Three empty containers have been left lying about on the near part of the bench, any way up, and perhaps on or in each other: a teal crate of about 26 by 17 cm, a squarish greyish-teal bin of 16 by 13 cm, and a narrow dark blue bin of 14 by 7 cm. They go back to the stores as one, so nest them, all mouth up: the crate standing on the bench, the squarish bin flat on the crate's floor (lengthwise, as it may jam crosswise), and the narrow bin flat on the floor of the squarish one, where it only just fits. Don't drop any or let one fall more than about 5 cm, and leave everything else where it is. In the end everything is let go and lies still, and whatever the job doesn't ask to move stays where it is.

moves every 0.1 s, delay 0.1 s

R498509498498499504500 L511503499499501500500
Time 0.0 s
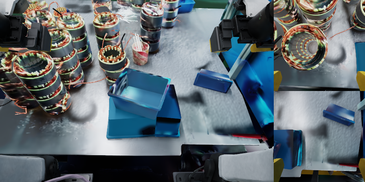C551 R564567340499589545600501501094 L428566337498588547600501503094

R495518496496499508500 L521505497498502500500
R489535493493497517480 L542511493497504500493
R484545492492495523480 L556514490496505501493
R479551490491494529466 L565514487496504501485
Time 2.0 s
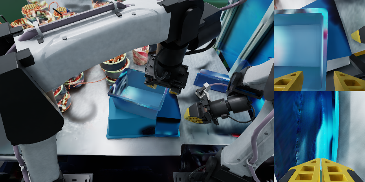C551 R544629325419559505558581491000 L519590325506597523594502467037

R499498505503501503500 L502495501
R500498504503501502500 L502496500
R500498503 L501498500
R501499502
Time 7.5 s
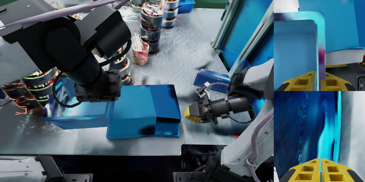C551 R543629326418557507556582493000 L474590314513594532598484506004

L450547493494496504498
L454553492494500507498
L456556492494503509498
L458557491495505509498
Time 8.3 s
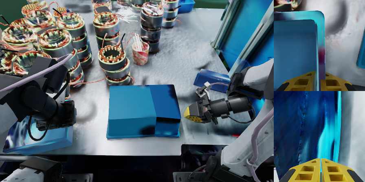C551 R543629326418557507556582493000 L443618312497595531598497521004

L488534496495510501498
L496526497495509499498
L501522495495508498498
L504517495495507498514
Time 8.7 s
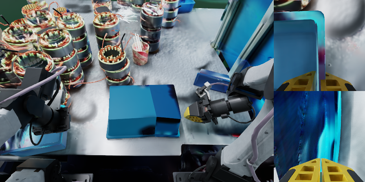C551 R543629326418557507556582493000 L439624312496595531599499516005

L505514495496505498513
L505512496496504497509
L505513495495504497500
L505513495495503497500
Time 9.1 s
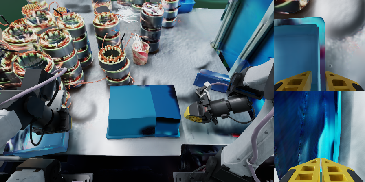C551 R543629326418557507556582493000 L439624312496595531599500515016

L506513495495503497500
L505511495496503497513
L504507496497502498513
L503503498499501499506
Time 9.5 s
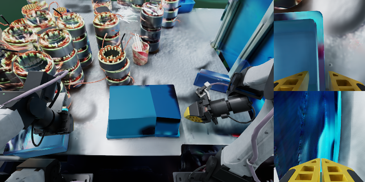C551 R543629326418557507556582493000 L440627311498596528599499513028

L501502499
L501501499
hold
L501494499
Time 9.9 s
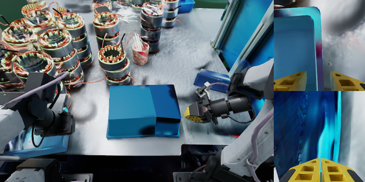C551 R543629326418557507556582493000 L440628311498596528599498513028

L501488497
L505476497501504499500
L508462501503508499500
L516460514508522497496
L523466522511534496500
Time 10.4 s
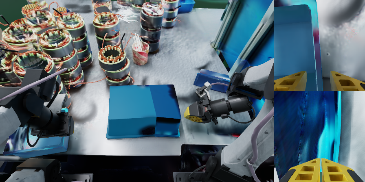C551 R543629326418557507556582493000 L442620310503596527600496502026

L530479521512544496490
L534486521514550496491
L536493517515553497489
L537499514516554498493
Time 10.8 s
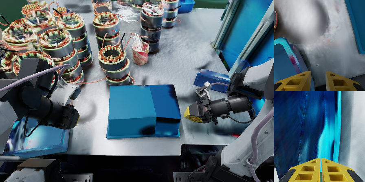C551 R543629326418557507556582493000 L450617316519592534593495462012

L535506509517554499494
L532513504516554500500
L531517502516554501495
L530520503516555501500
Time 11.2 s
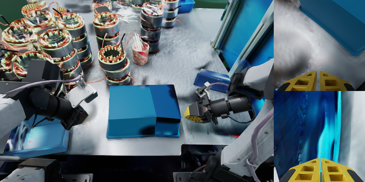C551 R543629326418557507556582493000 L459621321537586535562505421000

L531525502515554500500
L532527502514553499500
L524517499510538499500
L515506496507523498500
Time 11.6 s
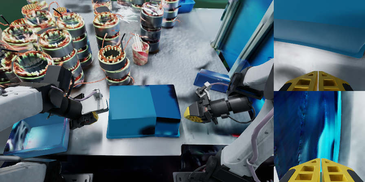C551 R543629326418557507556582493000 L467631323551583521515516402000

L509497497505512498500
L506497498503507498500
L505497498501504498500
L505498498500503498500
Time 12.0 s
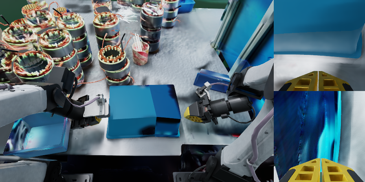C551 R543629326418557507556582493000 L468631323553582521509519402000

L504498498
L503499499
hold
hold
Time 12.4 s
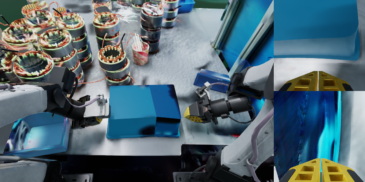C551 R543629326418557507556582493000 L469630323554582520507519402000

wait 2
R498502500 L501501500501500499500
R497504499 L502502500501501498500
R493508497 L505506498503502496500
R489512494 L508510496503504495500
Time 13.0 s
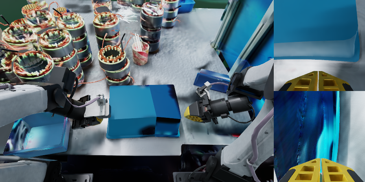C551 R544630327419558509558582495000 L470630323556580521507521402000

R486513490496501502500 L509512494502504495500
R482511488495500503500 L510510494502505495500
R483506489495500504500 L510506495501504495500
R483502490495500505500 L510502495501503496500
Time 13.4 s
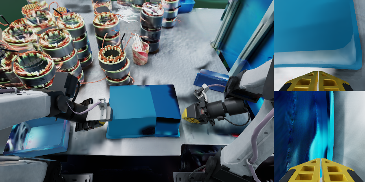C551 R542633326419559509558581494000 L473633322561577520504523403000

R484499490496500506500 L510499497501503495500
R485498490496500507500 L510497497500503494500
R487497491496500506500 L509496497500502494500
R487497491496500506500 L509496497500502494500
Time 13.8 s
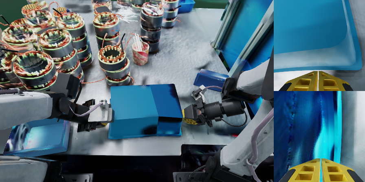C551 R540633326418557509557582493000 L474633322562576520502524403000

R487497491497500506500 L509496497500502494500
R487497491497500506500 L509496497500502494500
R488495491497500506500 L510494496500503494500
R488493491496501506500 L510492495500503493500
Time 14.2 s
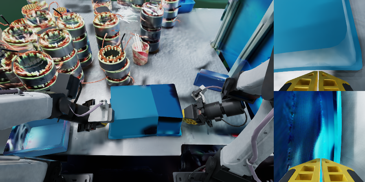C551 R540633326418557508557582492000 L474633322562575520502524403000

R490489490496502507500 L512487493501503492500
R491484489495503507500 L513482491502504492500
R493480491496504507500 L515478490503505491500
R495477494498505507500 L516476490503506490500
R495479496499505506500 L516477490503506489500
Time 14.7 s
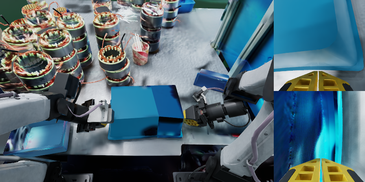C551 R541631323417556507554582484000 L475631321563575521501526403000

R495480498500505506500 L516477491503505489500
R494484500500504506500 L515481494503505490500
R493487500501503505500 L514485494501505491500
R492489501501502505500 L513487494500504491500
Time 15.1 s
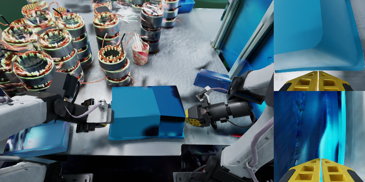C551 R541628322417555509553583481000 L475628320564573522501528404000

R492489500501501505500 L513488495500504491500
R492489500501501505500 L513487496501504491500
R492489500502501505500 L513487496501504491500
R492490500502501505500 L513488496501504491500
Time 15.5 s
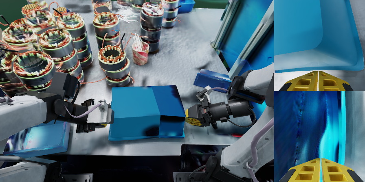C551 R542628322417556509553582481000 L475628320565573522501528404000

R492491500501501505500 L513488495501504491500
R492492500501501505500 L513489495500505492500
R492493500501501505500 L512490495500505492500
R492493500501501505500 L512490495500505492500
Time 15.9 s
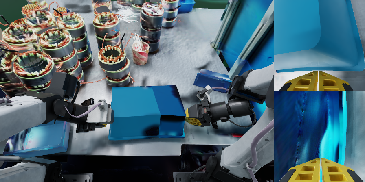C551 R542627322417556509554582482000 L476628320565573522501528404000

R492493500501501505500 L513490495500505492500
R492493500501501505500 L513490495500505492500
R492493500501501505500 L512490495500505492500
R492493500501501505500 L512490495500505492500
R492493500501501505500 L512490495500505492500
R492493500501501505500 L512490495500505492500
R492493500501501505500 L512490495500505492500
R492493500501501506500 L513489496501505492500
R492493500500501506500 L513489496501505492500
R492492500500502506500 L514487496501506490500
R492491499500503507500 L514485496502507488500
R492488498499506508500 L516482494503508485500
R492485497499507510500 L517479492504509482500
R492484496498508511500 L517478491505510481500
R492485494497508511500 L517477490505511480500
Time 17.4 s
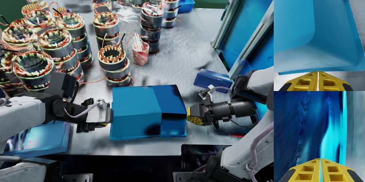C551 R543625323417554514550584479000 L477626319570568521502529404000

R492485493498507510500 L517476489505511480500
R491485492498506510500 L516476489505511480500
R491486491497506510500 L515476489505510481500
R490487491497506510500 L515476489505510481500
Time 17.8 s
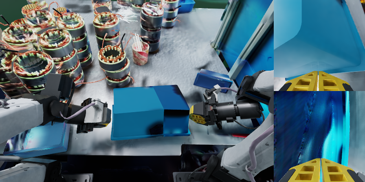C551 R544622323416550519545585474000 L479623318578560520501530405000

R490487490498505510500 L515475488505510481500
R490487490498505510500 L514475488505510482500
R490488490497505509500 L514475488505509482500
R490488489497504508500 L514475488505509483500
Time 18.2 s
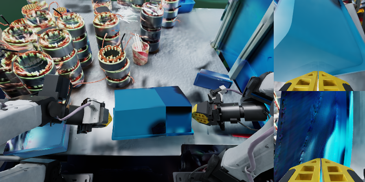C551 R546618322416547526539587469000 L480619316584551518501533406000

R490489488496504508500 L513475487504508484500
R491489488495504508500 L512475488504507485500
R490491488495503507500 L510477488503507486500
R490493489495502506500 L509479489502506486500
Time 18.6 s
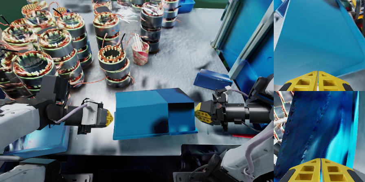C551 R547615322416544530534588466000 L481616315587546518501536407000

R489496490495501505500 L508483490501506488500
R489498490495499505500 L508485491501505490500
R488500490495498505500 L507487493501505491500
R488500490496498504500 L507488493500505492500
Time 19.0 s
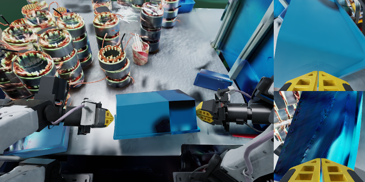C551 R547613322416544532532588464000 L482614314589543518501536407000

R488500490496498504500 L507488494500505492500
R488500490496498504500 L506488494500505492500
R488501490496498504500 L507488494500505492500
R488501489496498504500 L506488494501505492500
R488501489496497504500 L506489495501504492500
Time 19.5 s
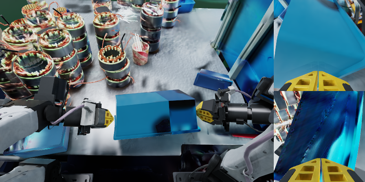C551 R547613322416543532532588465000 L482614314589542517501536407000

R488501489496497504500 L506489495501504492500
R488501489496497504500 L506489495501504493500
R488501489496497504500 L506489495501504493500
R488501489496497503500 L506489495501504493500
R488502489496497503500 L506489495501504493500
R488502489496497503500 L506489495501504493500
R487502489496497503500 L506489495501504493500
R487502489496497503500 L506489495501504493500
R487502489496497504500 L506489495501504493500
R488502489496497504500 L506489495501504493500
R488502489496497503500 L506489495501504493500
R488500489495497504500 L507487494501505492500
R488498490495498504500 L509485493501505492500
R489495490495500505500 L511482491500505490500
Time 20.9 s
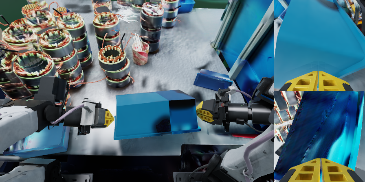C551 R547613322416543533531588464000 L482614314589542517501535406000

R490492489494501505500 L512479490500505489500
R489491488493501505500 L513480487498505489500
R489491487493501505500 L512480486497505488500
R489492486492500505500 L512480486497506488500
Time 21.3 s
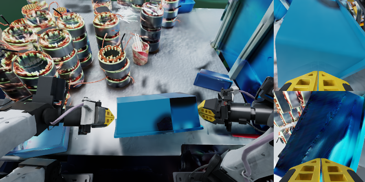C551 R548610321417542536527588461000 L483612313590540519505535406000

R489493486492500505500 L511480486497506488500
R489494486493500504500 L511480485498506488500
R489494485492500504500 L511479485498506488500
R489494485492499504500 L511480485497506489500
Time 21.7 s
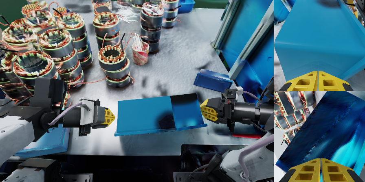C551 R549607320418541539523587457000 L484609312591536520508533406000

R489494485492499504500 L510481485497506489500
R490495485492499503500 L508481486497506489500
R490495486492499503500 L507481487497506489500
R489498487492497503500 L506483490498506491500
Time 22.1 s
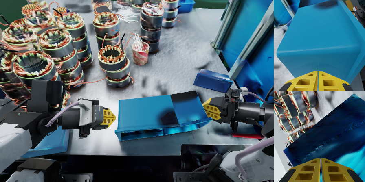C551 R550604320419541542519586453000 L485606310593531519510529405000

R488501487493496502500 L505487492500505493500
R488503487494495502500 L504490494501505494500
R488503487494495502500 L504491495501504495500
R487503487494495501500 L504492495501504496500
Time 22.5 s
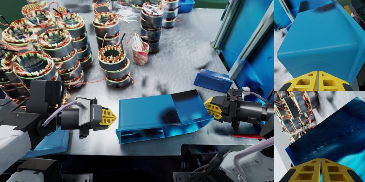C551 R550603320419540543518586452000 L485604309594528517509527404000

R487504487494494501500 L503493496501504496500
R487504487494494501500 L503493496502504497500
R487504487494494501500 L503493496502504497500
R487504487494494501500 L503493496502503497500
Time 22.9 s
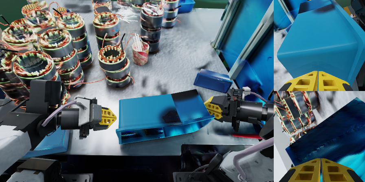C551 R550603320419541543517586452000 L485604309595528517509527404000

R487504487494494501500 L503493497502503497500
R487504487494494501500 L503494497502503497500
R487504487495494501500 L503494497502503497500
R487504487495494501500 L503494497502503497500
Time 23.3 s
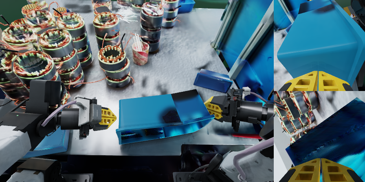C551 R550603320419541543517586452000 L486604309595528517510527404000

R487504487495494501500 L503494497502504497500
R487504487495494501500 L503494497502504497500
R487504486495494501500 L503494497502504497500
R487505486495494501500 L503493497503503497500
R488504488492495503500 L503493497499503497500
R489502491490497505500 L504493497495502497500
R490501493485500508500 L504492498487499497500
R491501496481502510500 L504492499480497498500
